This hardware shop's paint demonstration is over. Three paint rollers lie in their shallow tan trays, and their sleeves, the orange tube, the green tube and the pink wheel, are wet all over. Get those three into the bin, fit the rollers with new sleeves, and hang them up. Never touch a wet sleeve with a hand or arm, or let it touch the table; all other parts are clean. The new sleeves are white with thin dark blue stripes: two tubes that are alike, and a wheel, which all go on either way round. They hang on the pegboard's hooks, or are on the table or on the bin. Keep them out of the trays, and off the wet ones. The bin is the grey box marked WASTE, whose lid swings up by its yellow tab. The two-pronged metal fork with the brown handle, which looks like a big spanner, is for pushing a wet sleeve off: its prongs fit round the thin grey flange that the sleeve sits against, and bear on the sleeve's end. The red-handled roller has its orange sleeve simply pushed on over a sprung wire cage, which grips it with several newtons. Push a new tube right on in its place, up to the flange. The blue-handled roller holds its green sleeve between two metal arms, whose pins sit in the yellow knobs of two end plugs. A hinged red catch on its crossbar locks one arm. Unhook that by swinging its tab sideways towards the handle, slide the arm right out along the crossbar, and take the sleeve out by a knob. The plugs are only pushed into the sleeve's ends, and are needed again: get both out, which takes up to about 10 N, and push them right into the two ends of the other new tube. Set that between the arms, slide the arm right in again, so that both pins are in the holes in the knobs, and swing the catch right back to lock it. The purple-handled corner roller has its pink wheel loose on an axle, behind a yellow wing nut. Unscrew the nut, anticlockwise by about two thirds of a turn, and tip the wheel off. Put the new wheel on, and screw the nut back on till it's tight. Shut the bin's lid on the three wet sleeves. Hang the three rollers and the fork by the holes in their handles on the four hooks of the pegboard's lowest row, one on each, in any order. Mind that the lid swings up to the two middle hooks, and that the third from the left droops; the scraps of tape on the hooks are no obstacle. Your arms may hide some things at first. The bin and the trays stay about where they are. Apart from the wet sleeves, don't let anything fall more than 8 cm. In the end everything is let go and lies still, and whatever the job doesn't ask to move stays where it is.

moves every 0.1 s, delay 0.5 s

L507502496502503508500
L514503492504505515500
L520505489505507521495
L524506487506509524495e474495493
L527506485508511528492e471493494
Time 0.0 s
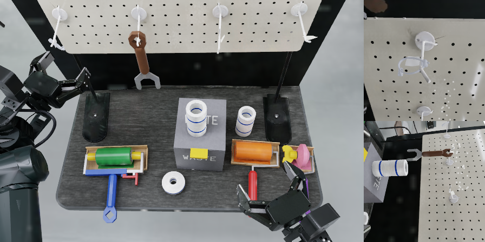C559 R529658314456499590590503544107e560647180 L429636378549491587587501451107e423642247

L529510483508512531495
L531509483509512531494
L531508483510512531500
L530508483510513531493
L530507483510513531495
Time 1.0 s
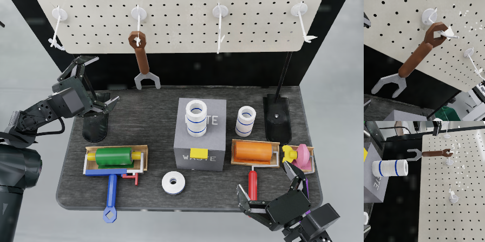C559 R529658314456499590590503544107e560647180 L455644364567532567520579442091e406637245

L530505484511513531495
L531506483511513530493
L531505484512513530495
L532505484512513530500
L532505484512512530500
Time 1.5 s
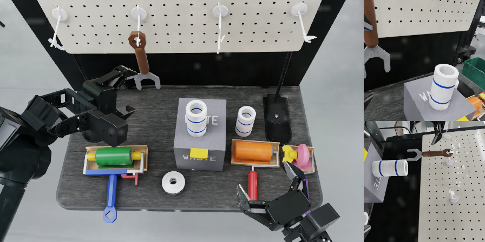C559 R529658314456499590590503544107e560647180 L467648357557554562466584458084e403632248

L533504483512512529500
L533505483513512528500
L529504485512511525500
L527505485510509522500
L522503489509507519500
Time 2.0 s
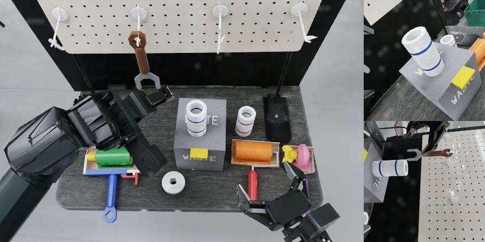C559 R529658314456499590590503544107e560647180 L481652350534568565418555484078e405629254

L520503489507507516500
L515502492506506513500
L514502493505505511500
L509501496503503506500
L504500499
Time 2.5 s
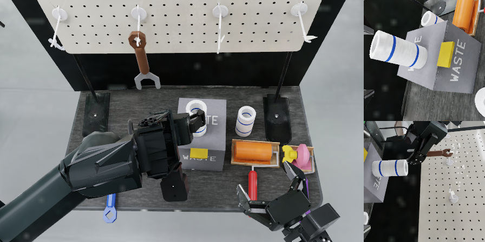C559 R529658314456499590590503544107e560647180 L493655343514566574401515506078e412628261

hold
hold
hold
L503510510
L505520520499500499500
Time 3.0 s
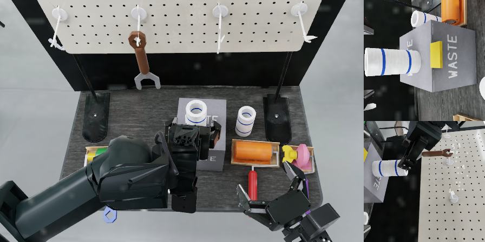C559 R529658314456499590590503544107e560647180 L498656341510562578401499513078e418627265

L505521520
L504517519
L504514516
L503513515
L502507509500500500460
L502502503500499500460
L502499500500500500460
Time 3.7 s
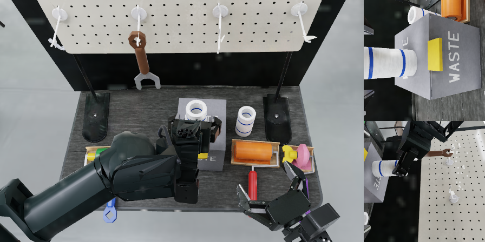C559 R529658314456499590590503544107e560647180 L499664349510563577401500513078e420627266

L502499500500500500460
L501500500500500500460
L501500500500500499460
L501488499
L501477499
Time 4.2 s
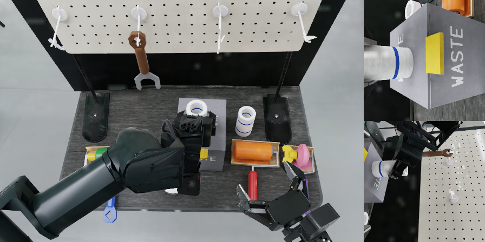C559 R529658314456499590590503544107e560647180 L500667352510563577401500513049e423627267

L500469502
L500469502
L499480502
L500491502
hold
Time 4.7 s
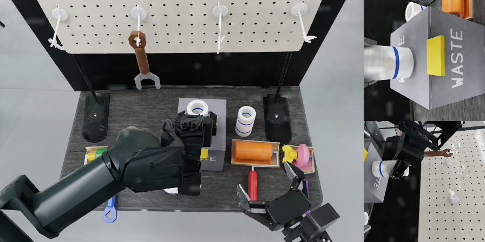C559 R529658314456499590590503544107e560647180 L500662352510564577401500513049e423626268

hold
hold
R496505501499502500489 L487502503500501501490
R491509503498504500489 L475505506500502502490
R486513504498504500477e507501504 L462506510501502503490
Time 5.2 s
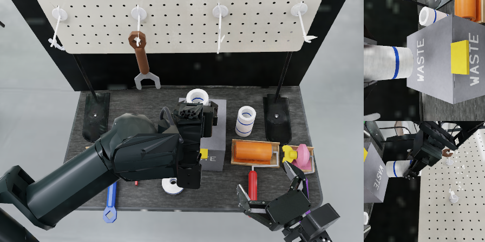C559 R529658314456499590590503544107e560647181 L500656352511563577401501513049e421623269

R485514504497505500483e513502507 L459505511501503502490
R481517504497505499469 L454512512501503503490
R478519505496506499477 L452519512501503503490
R478521506496508499463e496505511 L459535512499504502490
R477522506496508499475e500505514 L465547513498504501490
R474522506496506499462 L476555515498504500490
R475521506496507499474 L483557518498504499490
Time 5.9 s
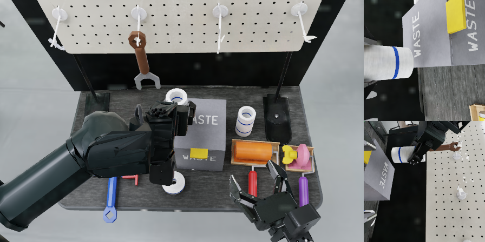C559 R524664316465503593594503535077e560647182 L484659357513562577402497519049e411621267

R476522506495508499466e490506517 L488556519497504499490
R476524506495508499478e495506521 L488553521497504499490
R474522506496507498489 L491544514
R473522506496507498500 L494537506
R476520505496506498500e498505528 L500526500
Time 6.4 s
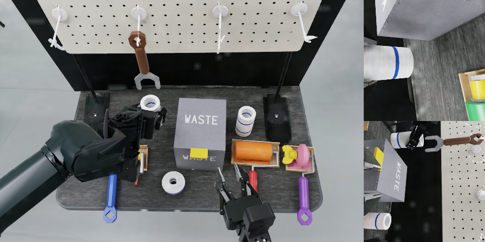C559 R513676320482512598598503518017e555650189 L468683366520563575404498528049e407622264

R479518505496505498500e501505529 L501519498
R487509503498502498500 L502509499
R493502501 L502504499
L502501499
L502501499
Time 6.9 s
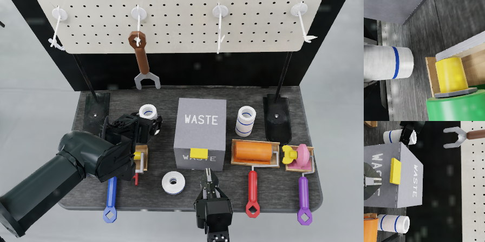C559 R503687322497520598600501503000e550652197 L465701371522565573405499530049e415625266

L502500499
L502500499
L502501499
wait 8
R501499513
R502499526
R503491528
R503487521e514501524
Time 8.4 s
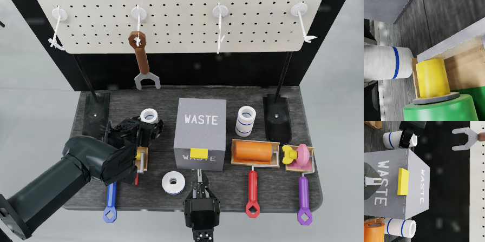C559 R500689323498521598600499502000e550653204 L465703371523565573405499531049e417626266

R501475512e520501518
R500464507
R498455507500500501500
R500453511e514499516
R502451517e516498526
R502452522
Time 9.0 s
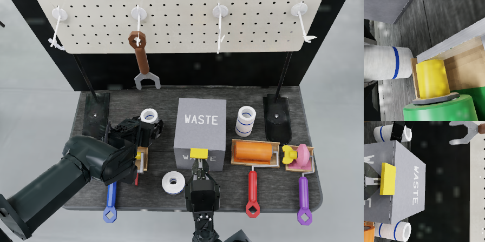C559 R501683333498522597600499502000e553653213 L465703371523565573405499531049e417626266

R501456525501499501500
R503458528
R504460533500500501500e506490542
R505465536e509487546
R506469539
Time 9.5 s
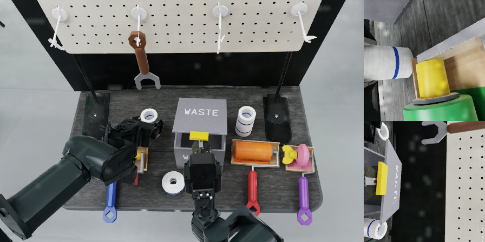C559 R501665338498524597600499502000e558652221 L465703371523565573405499531049e417626266

R505479534
R504486527
R504490522499501500500e509486527
R503493519e513485527
R504491518
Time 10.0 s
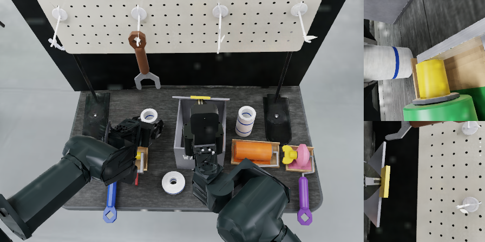C559 R502648356497525597600499503000e560648238 L465703371523565573405499531049e417626266

R501495512
R501497510
R501497509e509490513
R501497509e512489515
R502497509
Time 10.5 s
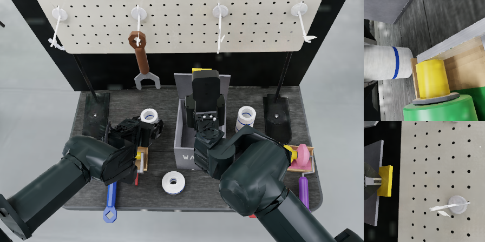C559 R503644365498526597600499502000e561643249 L465703371523565573405499531049e417626266

R501498507
R501498507
R500498505e505494507
R500498502e506495506
hold
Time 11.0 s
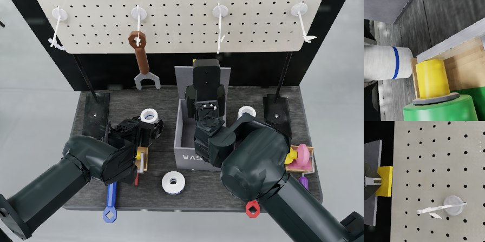C559 R504643369498526597600499502000e563639255 L465703371523565573405499531049e417626266

hold
hold
L500500500500500500524
L500500500500500500524
L500500500500500500521
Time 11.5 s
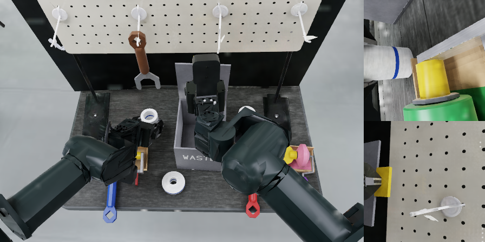C559 R504643371498526597600499502000e564637257 L465703371523565573405499531049e417626266

L500500500500500500506
hold
hold
hold
R500497488 L497491491
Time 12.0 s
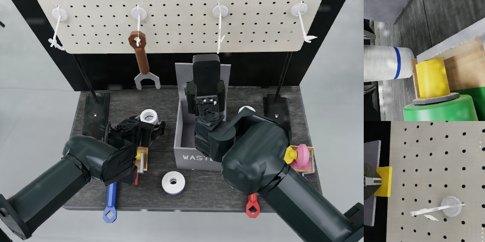C559 R504643371498526597600499502000e565638256 L465703371523565573405499531072e415626265

R500494475 L494483481
R503502464496500501514 L490473477
R507510460493500501507 L491467477501499500500
R516525464489501501514e520507481 L497459487502496500496
R522537468485502501508e520505482 L502456494502495499500
R526541470484503500518 L506452500503495499493
R525540470484503501514 L503452502503494499495
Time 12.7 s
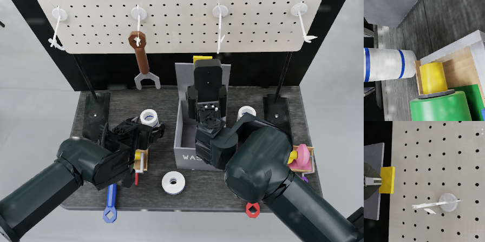C559 R505642361499529596600500501005e569639252 L463695364522565573405499530072e408624262

R525541469483502501521 L505451501503494499493
R525540468483502501514 L503451500504494499495
R526540468484503501520 L504451500504494499493
R526541468484503501514 L503452499503494499495
R524542471484503501514 L505452499503495499495
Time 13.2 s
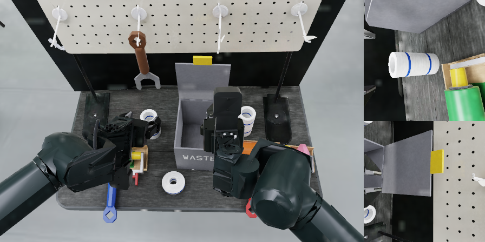C559 R515658346501551586600501498024e576642244 L464677361516563576402499522065e400621260

R523542473484503500507 L505452500503495499500
R521539477486503500500 L505458500503496499500
R518535481488503500500 L505462500503496499500
R514530484489502500500e497504492 L504469499502496499500
R513526485490502500500e496503494 L504472499502497499500
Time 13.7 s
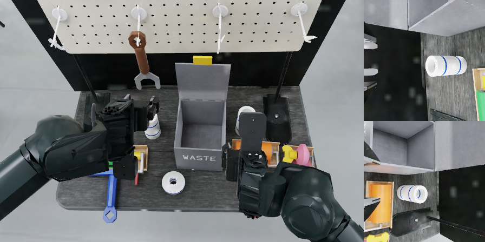C559 R527678330503573568600502493051e582644235 L466654360508560580401499510057e399617262

R510522488492502501500 L502476499
R509520489493501500500 L502478499502498500500
R506512493496501500500 L501486500
R503505497 L502494500
R501502498
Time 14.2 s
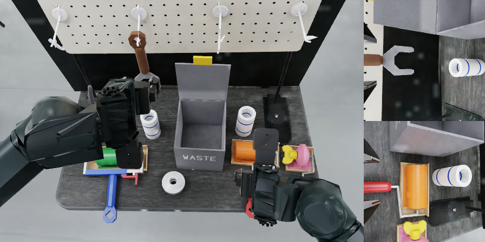C559 R535694321505586551599500489054e583645231 L468638359502557582400500502056e401615265

hold
hold
hold
hold
hold
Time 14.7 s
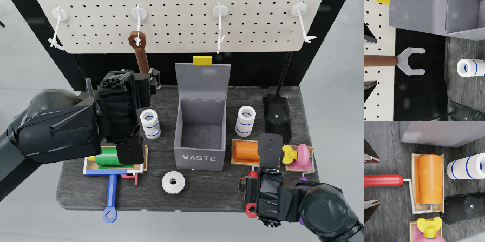C559 R537699318505589546599500488054e583645230 L468633359501556583400500501056e402614266

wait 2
R500512507500499500500 L502508512498499500500
R501525513500497500500 L503515525496498500500
R501527513 L503518526496498500500
R501523511 L502515522
R499520510 L501515519
R499519510 L500514517
R499511506500500500460 L499509509499499501460
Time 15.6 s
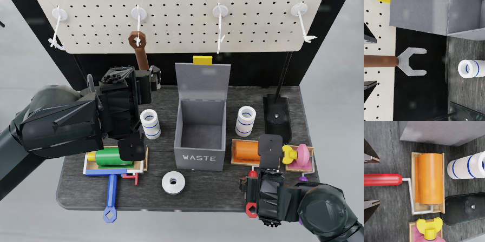C559 R538704321504589546599500490054e583645231 L469635363500558582400501499056e404613268

R499503502500500500460 L499504503499500500460
R499500500500499501460 L500502501499500500460
R499500500500499501475 L499502500500500500474
R499500500500500500479 L499502500500500500478
R499500500500500500479 L499502500500500500478
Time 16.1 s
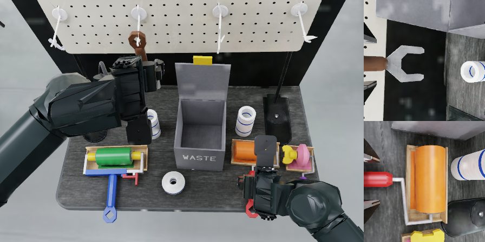C559 R538714325505589546599500490044e581645234 L469641372499559581400500498045e410613272

R498500500500500500479 L499502500500500501478
R498492500 L499497495
R498485500 L500493490
R499480501 L500493485
R500480501 L499496482
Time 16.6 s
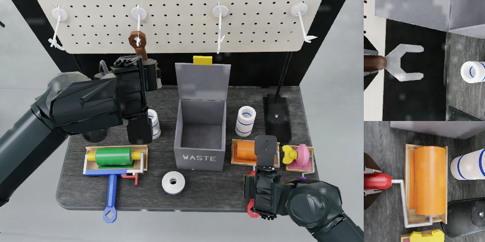C559 R538714326504589546600500490022e581645235 L469641372499559581400501498022e410613272

R500480501 L500497477
R499482501 L500495476
R500488502 L500497485
R500491502 L499499488
R500492502 L499500486
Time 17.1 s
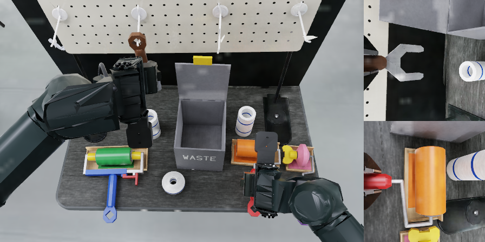C559 R538706325505589546599500490022e581644235 L470638366498559581400500498022e408614270

R500492502 L500500486
R500493502 L499501489
R500494502 L498501491
R500495502 L498501492
R499495502 L499500493
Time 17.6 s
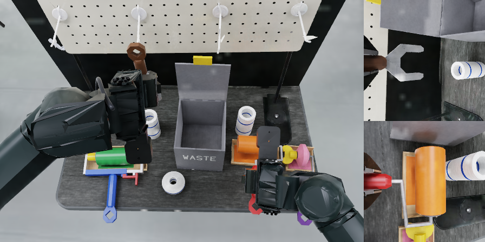C559 R538702325504589546599500490022e582644235 L470637357499559581400500498022e405615267

R500494502 L499500493
R499494502 L499500492
R500496502 L499501495
R500497501 L499501499
R499498501 L498501500
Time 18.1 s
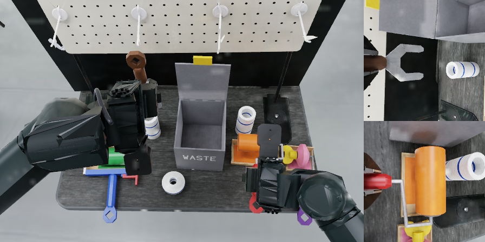C559 R538700325505589546599500490022e582644235 L471636353499559581400500498022e403616265

R499498501 L498501500
L498501500
hold
hold
hold
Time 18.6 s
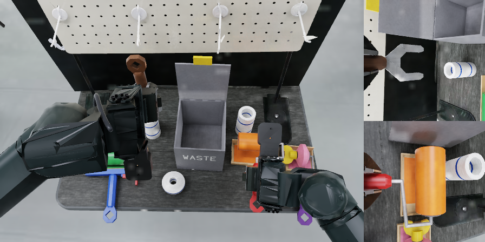C559 R538699325504589546599500490022e583644235 L471636351499559581400500498022e402617264

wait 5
R504490503507497496490 L496503498494499493490
R508480505514495492490 L491507496489498487490
R509474506518491487490 L484509497485495483490
R507471507519488483490 L483512495482494482490
R502470510521486480490 L482512495481492481490
R498472512521484479490 L483512495480490480490
R491477513519482479490 L484513496479488480490
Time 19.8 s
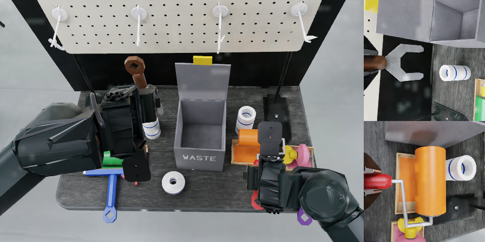C559 R540694328508583555600495493022e585643234 L470638350504565576400510497022e401617263

R488479515519481478490 L485513496478487480490
R483484514519481478490 L486513496477485480490
R480488513518480477490 L488513496477484480490
R478494512516480476490 L491514496477483481490
R478495513515481476490 L492515496477481482490
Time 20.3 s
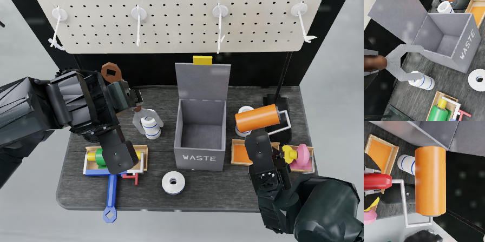C559 R541678335513548587589456511022e595637235 L462644346525584548414542471022e397618259

R478497513514481476490 L495514496477480484490
R480498512514480476490 L497514496477480486490
R482498512514480475490e502488515 L499512497480480488490
R484498511514480474490e501488515 L499511498481481490490
R485497511513481475490 L500509498483483491490
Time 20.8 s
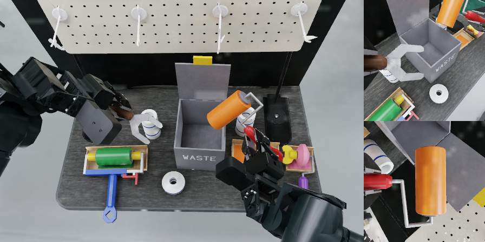C559 R530671343493516598557420517022e598631243 L457650344544587524447546429022e398622256

R486495511513481475490 L501508499485484492490
R485496511513484478490 L505509497484484490490e504504499
R485498510513487481490 L510509497483483487490e505505499
R490501505507493489490 L521505498490490492490
R499502502502499497490 L532500499497497496490
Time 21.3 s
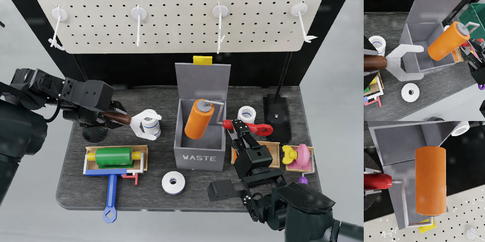C559 R520669347464502593516402508022e598626251 L455655343554583513481527406022e402626255

R501502500 L534497499
R500502500 L529497500
R500502500 L518497500
R501502500 L509498500
L502499500
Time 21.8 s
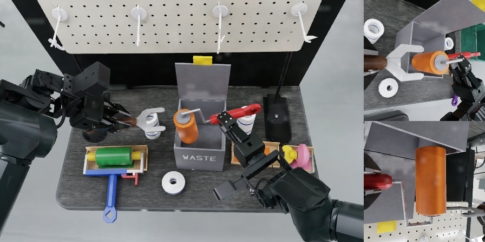C559 R515667351447498585491401492022e597621257 L462658343563577509506508400022e406629255

L502500500
L502500500
L502500500
L502500500
L502500499
